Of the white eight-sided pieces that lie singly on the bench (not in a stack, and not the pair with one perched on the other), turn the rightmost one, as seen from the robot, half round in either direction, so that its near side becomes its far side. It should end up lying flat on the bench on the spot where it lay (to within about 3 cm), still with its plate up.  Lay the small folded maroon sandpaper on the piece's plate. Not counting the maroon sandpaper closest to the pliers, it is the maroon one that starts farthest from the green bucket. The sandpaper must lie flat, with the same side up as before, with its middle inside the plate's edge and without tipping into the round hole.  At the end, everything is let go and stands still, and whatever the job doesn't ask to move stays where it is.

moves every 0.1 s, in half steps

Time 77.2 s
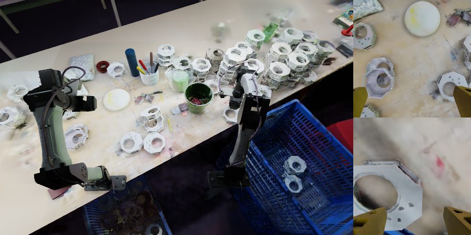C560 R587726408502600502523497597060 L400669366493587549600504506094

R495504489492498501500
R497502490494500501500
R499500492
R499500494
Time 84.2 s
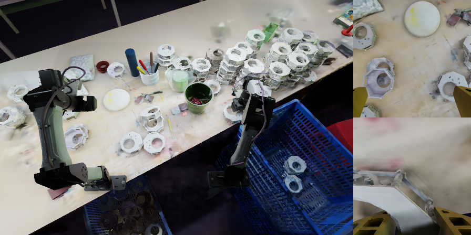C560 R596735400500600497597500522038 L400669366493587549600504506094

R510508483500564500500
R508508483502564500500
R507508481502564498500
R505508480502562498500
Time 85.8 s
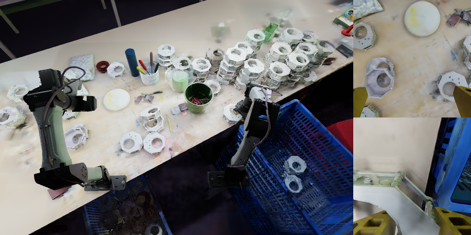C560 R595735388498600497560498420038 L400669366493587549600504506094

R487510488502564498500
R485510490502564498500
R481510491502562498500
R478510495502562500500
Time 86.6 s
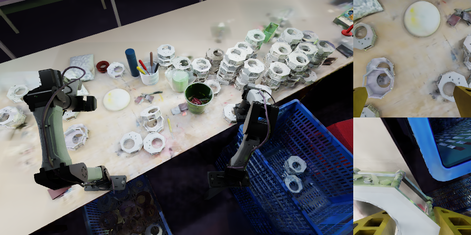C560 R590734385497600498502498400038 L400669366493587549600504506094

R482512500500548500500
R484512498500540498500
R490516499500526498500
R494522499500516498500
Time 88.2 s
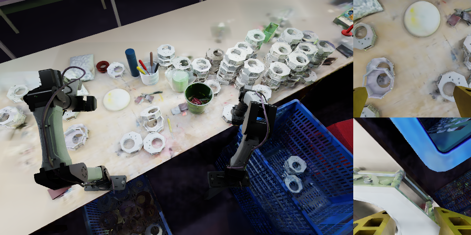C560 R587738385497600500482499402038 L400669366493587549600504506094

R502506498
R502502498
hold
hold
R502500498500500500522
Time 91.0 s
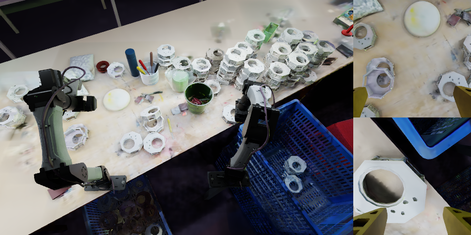C560 R588724385498600499482499402060 L400669366494587549600504506089

R500502500500478500507 L527536538496516501476
R500502500500470500500 L537552555494522501486
R500502500500464500500 L538558566494524503500
R500502500500462500500 L537556571497524504500
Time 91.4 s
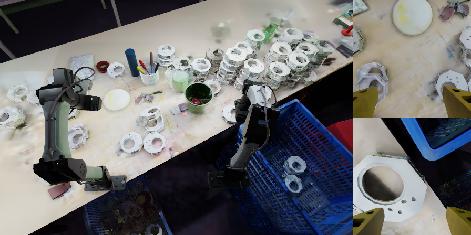C560 R588724385498600499494499400065 L407677372499590545600503495070

R500502500500460500500 L537552569499524506500
R500502500500460500500 L537550569499524506500
R500502500500458500500 L537552571499524506500
R500502500500458500500 L537552569499524506500
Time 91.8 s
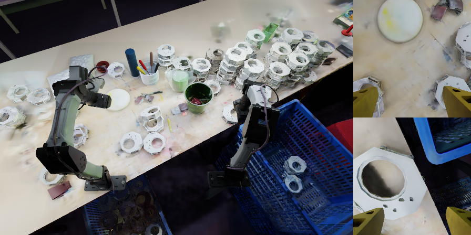C560 R588724385498600499513499401065 L413686381504591541598504482070

R500502500500458500500 L537556569499526506500
R500502502500458500500 L537556568497526504500
R500504502500460500500 L537556568497526504500
R500504500500460500500 L542556566497526504500
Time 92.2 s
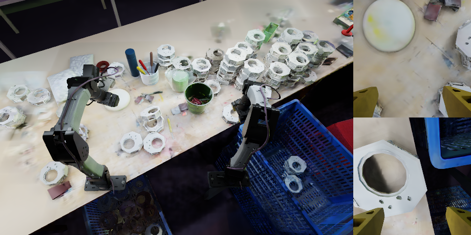C560 R588724384498600498531499405065 L419697390507593536595505470070

R500504500500460500500 L545550569500528502500
R500502502500458500500 L547542571502528500500
R500502502500458500500 L547540575504528501500
R500504502500458500500 L547542575502530500500
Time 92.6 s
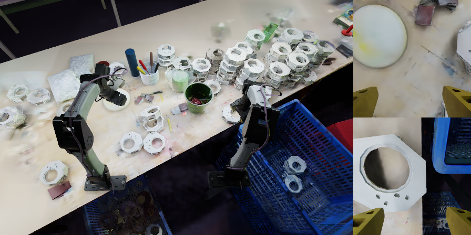C560 R588724384498600498546499411065 L424705398509594532591505460070

R500502502500460500500 L549544571500530500500
R500502502500460500500 L549546569500530500500
R500504502500458500500 L550548565498530500500
R500502502500458500500 L548548563498530500500
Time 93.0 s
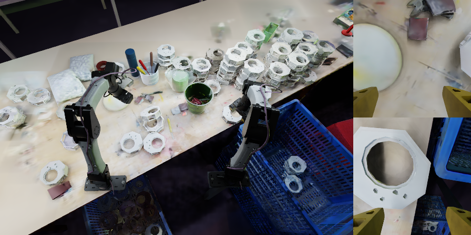C560 R588724384498600498563499422065 L431715409513595528584505446070

R502502502500458500500 L548552561498530500500
R502502502500460500500 L549556557496528499500
R501502504500462500500 L546554550494528499500
R499504504500470500500 L537538537496522497500
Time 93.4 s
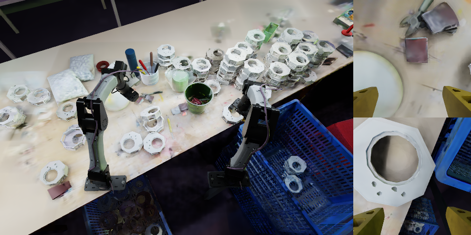C560 R588723384499600497576499435065 L437724418515596525577505436070

R499504504500474500500 L531534522494520499500
R501504504500476500500 L526530514494516499500
R501504504500478500500 L526530518494516499500
R501504504500480500500 L525534511492514497500
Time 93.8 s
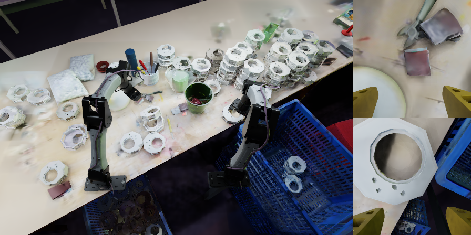C560 R588723384499600497582499443065 L440728422516596523572505431070

R499504504500484500500 L521532507492514497500
R499504504500486500500 L520526503492512497500
R499504504500488500500 L520520505494510499500
R499504504500488500500 L520520505494510499500
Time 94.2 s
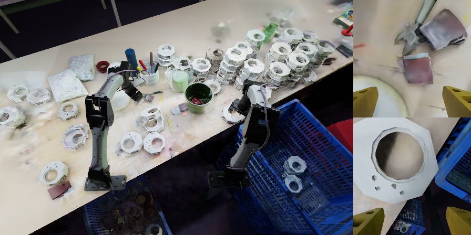C560 R589723384499600497585499448065 L441731424517596521570504428070

R499504504502490500500 L520522503494510499500
R499504504502490500500 L518524500492510499500
R499504506502476502500 L514520498494508497500
R499504506502462502500 L513514496494506497500
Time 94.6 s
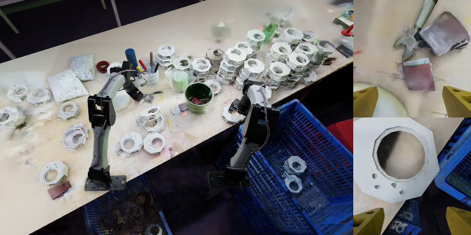C560 R589723384499600497588499453065 L442733425517596520568503427070

R499504506502452502500 L513510494494504497500
R499504506500446502500 L511510493494504497500
R497504506500442502500 L511510493494504497500
R497504506502440502500 L511510495494504497500
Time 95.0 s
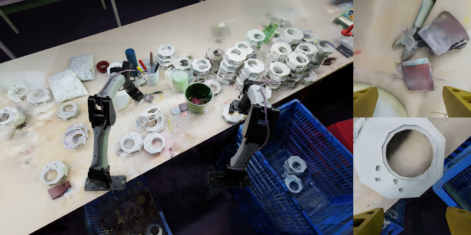C560 R589723384500600497597499476065 L442734425517597519567503426070

R497508504500440502500 L511508495
R497508504500440502500 L509506495
R497508504500440502500 L505502495
R497508504500440502500
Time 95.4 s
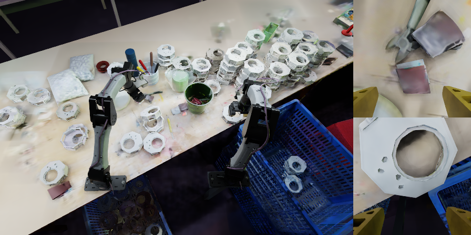C560 R589723384500600497600500500065 L444735424518597517566501425070

R497508504500440502500
R497508504500438502500
R497508504500438502500
R497508504500438502500
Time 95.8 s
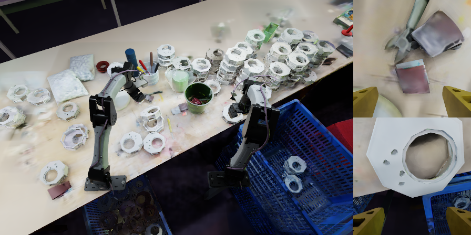C560 R590723384501600498595500531065 L444735424518597517566500425070

R497508504500440502500
R497508504500440502500
R496508503500440502500
R496508503500440502500
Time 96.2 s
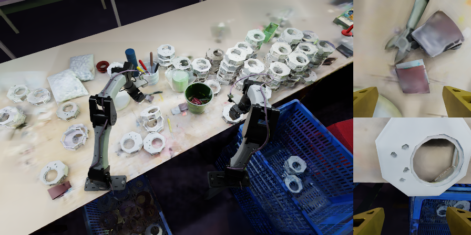C560 R590723384502600498585499552065 L444735424518597517566500425070

R496508503500454502500
R496508503499470504500
R496508503499484504500
R494508503501490504500
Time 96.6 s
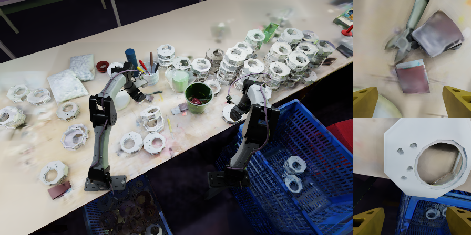C560 R590723384503600498575499566065 L444735424518597517566500425070

R494508503501494504500
R494508503
R494508503
R494508503
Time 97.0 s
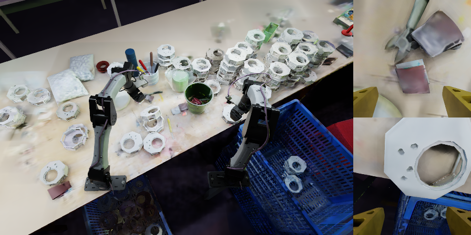C560 R590723385503600498573499568065 L444735424518597517566500425070

R494508501
R496508499
R496506497
R498506498
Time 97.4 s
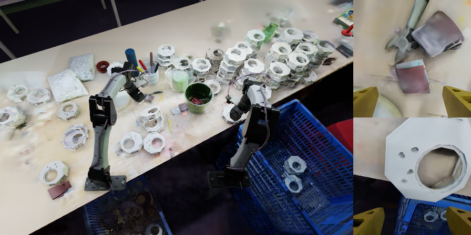C560 R590723385501600499573500568065 L444735424518597517566500425070

R498504498
R500504498
R500504498
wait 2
L499504494502488500495
L496508485502476500495
L496530483500472500495
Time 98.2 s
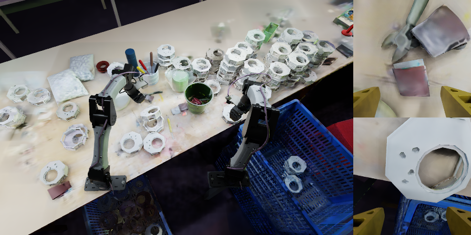C560 R590724385501600499573500568065 L443739422517597516570499428066

L501534494504474501500
L507532511508482501500
L508532513508490501500
L509518511508494501495
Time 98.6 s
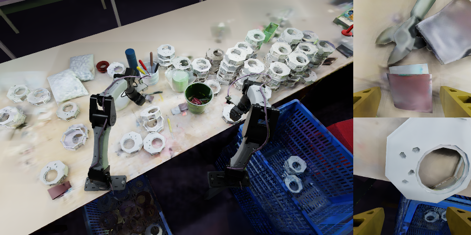C560 R590724385501600499573500568065 L444744423516597519575500434063

L504516503504496501495
L501514494500498502494
L501510492498498502494
L501508492498498502494
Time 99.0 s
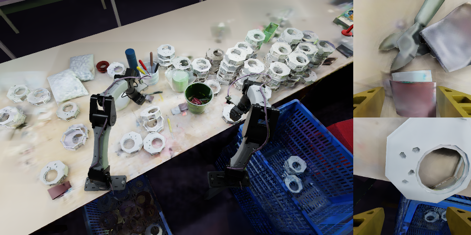C560 R590724385501600499573500568065 L444745424516596521576502435055

L501508490496498501494
L501508490496498501494
L501506490498500502494
L501506490498500502494
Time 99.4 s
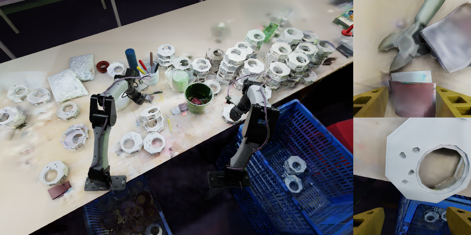C560 R590724385501600499573500568065 L444745424516596521576502435047

L499506492498500502494
L499506494496500501494
L497506494496500501494
L497506496498500502494
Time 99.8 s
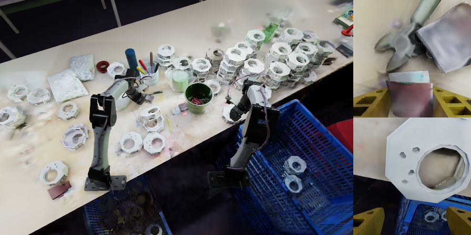C560 R590724385501600499573500568065 L445745423516596521576502435040

L495506495498500502494
L497506496498500500494
L497504496498500500495
L497506496498500500507
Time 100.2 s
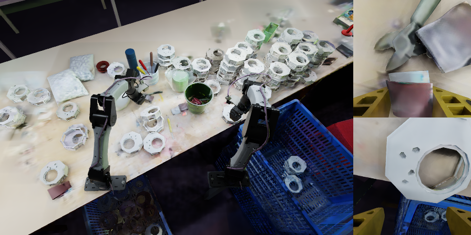C560 R590724385501600499573500568065 L445745423516596521576502435039

L495488495
L493470493
L491438489
L491406489
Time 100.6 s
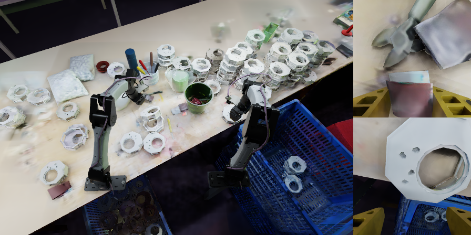C560 R590724385501600499573500568065 L444745421515597518576500435039

L495408495
L497412510510500497500
L500426518515500496500
L499438520515500496500
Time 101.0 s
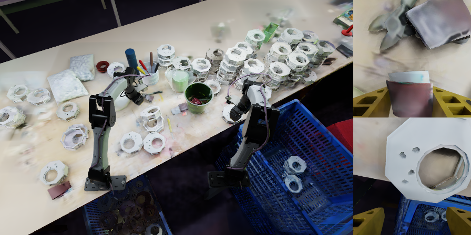C560 R590724385501600499573500568065 L443740418514598513576498435039

L501442524515500496500
L501444526515500496500
L501446524515500496500
L502460518512500498500
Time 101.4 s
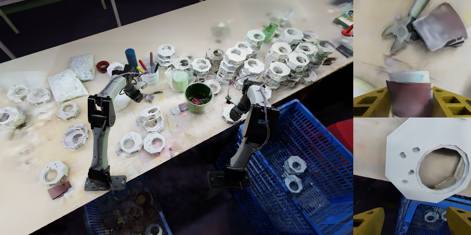C560 R590724385501600499573500568065 L443735421515597518576501435039

L503480508506502497500
L503498504
L504510503
L504510503
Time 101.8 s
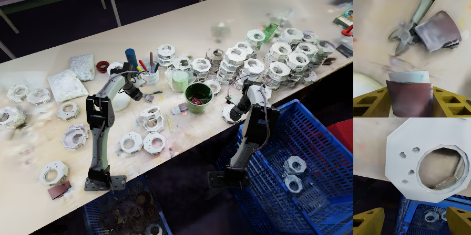C560 R590724385501600499573500568065 L443732421515597520576502435039

L504510501
L502510502
L502512500
L500512500
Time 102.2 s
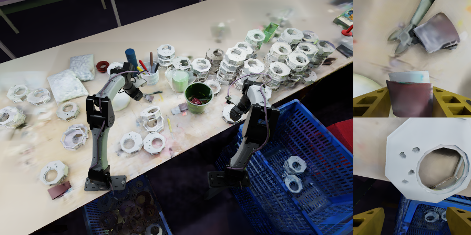C560 R590724385501600499573500568065 L444732421516597521576501435039

L500512500
L500512500
L498512498
L498512498
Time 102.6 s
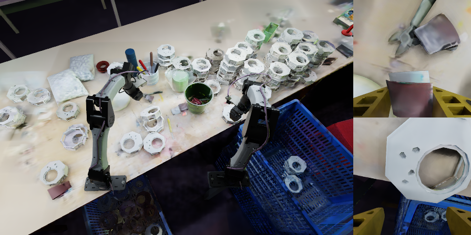C560 R590724385501600499573500568065 L444732422516596521576501435039

L498510498
L500510498
L500506498
hold
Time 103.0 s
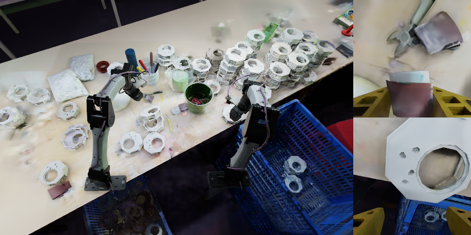C560 R590724385501600499573500568065 L443733422516597520576501435039

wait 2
L527468479
L553436463500502502500
L569422449
L580408442502504500500
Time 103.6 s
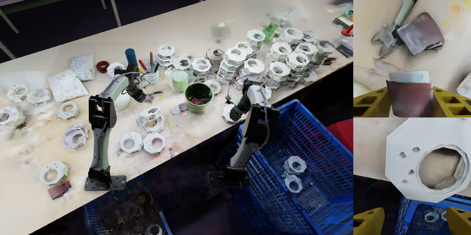C560 R590724385501600499573500568065 L448733418516597517575499434039

L576400445506502501500
L541418461506498501500
L538434459504494503500
L542440455504494503500
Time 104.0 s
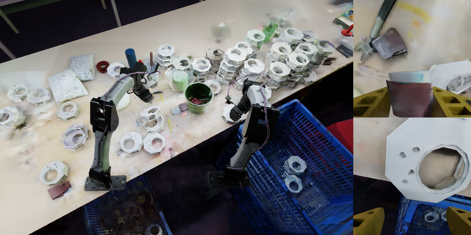C560 R590724385501600499573500568065 L460723412517597518573499431039

L555436447504496503500
L546440454
L549442450
L547446450
